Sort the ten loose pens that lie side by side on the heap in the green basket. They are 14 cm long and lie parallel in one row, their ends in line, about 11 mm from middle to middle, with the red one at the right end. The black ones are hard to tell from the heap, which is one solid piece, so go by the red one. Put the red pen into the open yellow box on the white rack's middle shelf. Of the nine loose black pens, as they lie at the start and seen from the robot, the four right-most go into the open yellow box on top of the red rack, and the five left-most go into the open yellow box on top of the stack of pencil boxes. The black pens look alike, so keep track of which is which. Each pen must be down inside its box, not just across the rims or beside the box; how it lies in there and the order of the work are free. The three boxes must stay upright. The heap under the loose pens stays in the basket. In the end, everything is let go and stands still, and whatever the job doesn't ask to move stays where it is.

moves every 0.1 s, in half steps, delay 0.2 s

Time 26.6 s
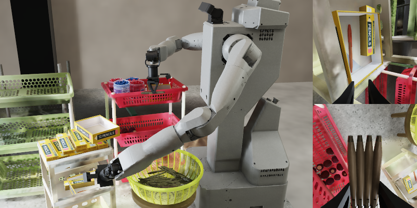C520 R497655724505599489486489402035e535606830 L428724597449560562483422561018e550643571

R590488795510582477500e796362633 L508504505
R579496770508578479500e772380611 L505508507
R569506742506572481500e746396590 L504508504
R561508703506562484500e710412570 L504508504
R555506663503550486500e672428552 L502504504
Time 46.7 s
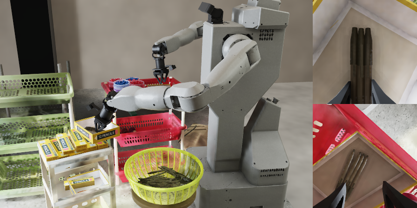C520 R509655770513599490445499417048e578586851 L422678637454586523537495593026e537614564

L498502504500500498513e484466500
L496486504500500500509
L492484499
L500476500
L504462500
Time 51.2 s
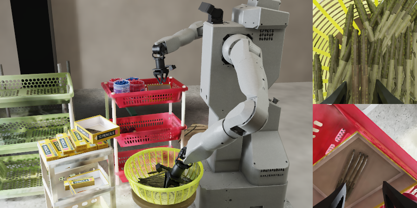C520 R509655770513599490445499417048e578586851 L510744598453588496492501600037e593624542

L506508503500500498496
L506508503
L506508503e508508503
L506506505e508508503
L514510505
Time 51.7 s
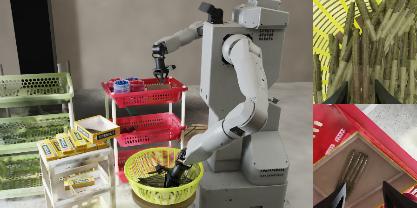C520 R509655770513599490445499417048e578586851 L510744597453588495492501600034e593625542

L508508505
L506506505502500500495
L504504504502500500495
L506506505502500498492
L505506507502502498492
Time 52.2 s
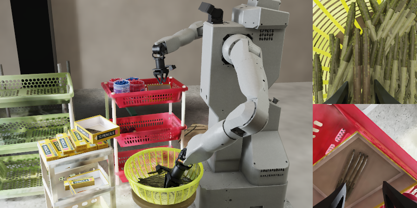C520 R509655770513599490445499417048e578586851 L510744597453588495491502600030e594625542

L503504508502502498492
L503504510504502498492
L503504512504502498492
L503504514504502498492
L504504517504502498492
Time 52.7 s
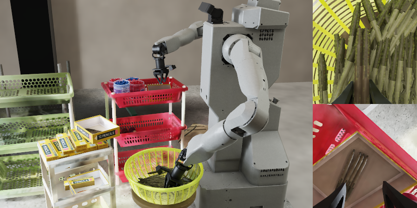C520 R509655770513599490445499417048e578586851 L510744595453588493491503600018e594625542

L502504516504502498495
L502504518504502498495
L504504519504502498506
L502504518
L504502517
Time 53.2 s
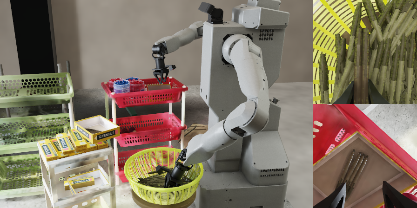C520 R509655770513599490445499417048e578586851 L510744595453588493491503600017e594624542

L504500517
L502496516
L503492514
L503482514
L503474508
L502466498
L499458490
L497470488
L495484491
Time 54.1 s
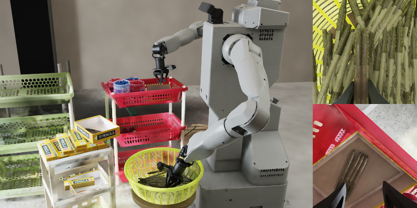C520 R509655770513599490445499417048e578586851 L512740600455589497493499600017e595623541

L497494494
L498496498
L498496498
hold
hold
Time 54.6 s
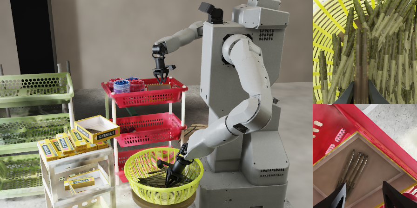C520 R509655770513599490445499417048e578586851 L511738598454589496492500600017e596621540

hold
L498480500
L494460499
L478422502502502502500
L458396498500504504500
L432376499499506508500
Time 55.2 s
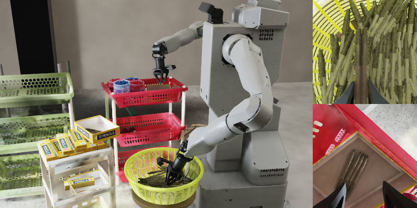C520 R509655770513599490445499417048e578586851 L512732600456590498493499600017e596618539

L421374504501508508500
L417380509501508508500
L414384513501508508500
L410386517503508508500
L409386521503510510500
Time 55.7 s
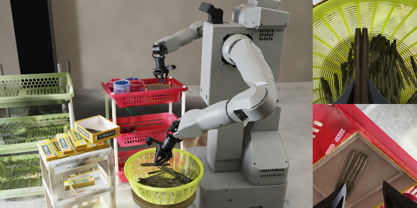C520 R509655770513599490445499417048e578586851 L494703601451587501499499600017e595610537

L407388525503510512500e467506505
L408390531505510511500e461512508
L411400539505510509500
L419418542505510507500
L400412550505512509500
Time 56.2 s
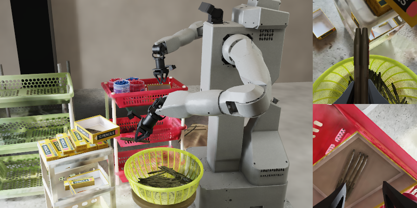C520 R509655770513599490445499417048e578586851 L471675606444583507507496600017e585610538

L388410553503512508500
L379426564502514502500
L381448576502518498500
L379480582501520492500
L376504586499520490500e361506578
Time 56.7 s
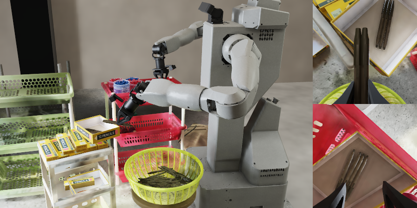C520 R509655770513599490445499417048e578586851 L447658618444582515518495598017e566614546

L390542575497518490500e376500576
L400564568497516490500e390498575
L429568547497510494500e424500556
L459566528498504498500
L485546512
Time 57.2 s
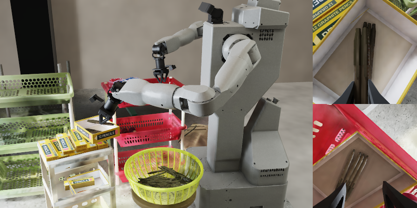C520 R509655770513599490445499417048e578586851 L426669632454586520529494595017e544616559

L493538493e490486501
L499522492498500500514e490472495
L498502496498502500514
L494486495500500500510
L497496494
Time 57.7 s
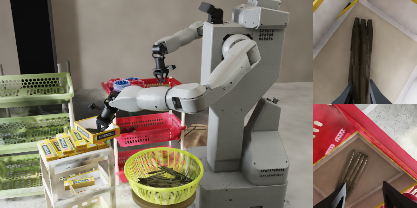C520 R509655770513599490445499417048e578586851 L425678635454587521531493595029e539615562

L501486494e493466491
L501474494e493454487
L503430488499498506500
L505398486501498510500
L527390477505500513500
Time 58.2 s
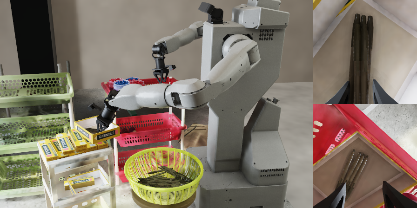C520 R509655770513599490445499417048e578586851 L427675634456587520530494595029e540609559

L542404464505500515500
L544432460503498512500e556454449
L536454464501496508500e546458461
L518478478
L500476500
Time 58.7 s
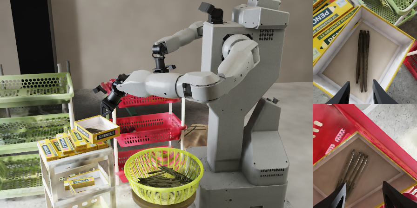C520 R509655770513599490445499417048e578586851 L435655627448582522530494595029e548601551

L497490508
L499496508
L498496504
L498498504
hold
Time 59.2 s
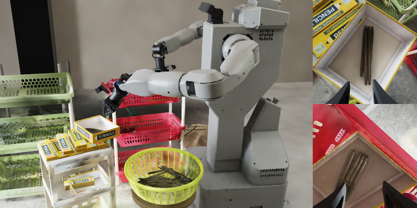C520 R509655770513599490445499417048e578586851 L436653626446582522530494595029e551598549

hold
hold
hold
hold
hold
hold
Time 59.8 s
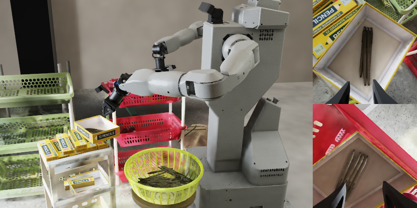C520 R509655770513599490445499417048e578586851 L435653627446581522530494595029e550598549

hold
hold
hold
hold
hold
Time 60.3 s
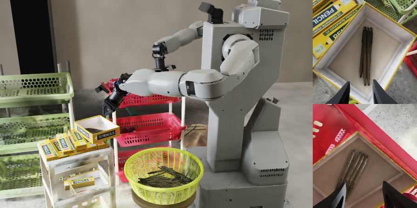C520 R509655770513599490445499417048e578586851 L435653627446581522530494595029e550598549

hold
hold
hold
hold
hold
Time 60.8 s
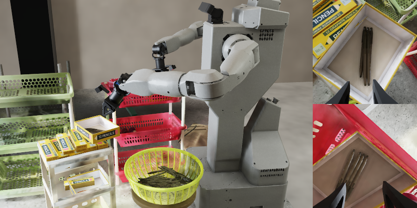C520 R509655770513599490445499417048e578586851 L435653627446581522530494595029e550598549

done
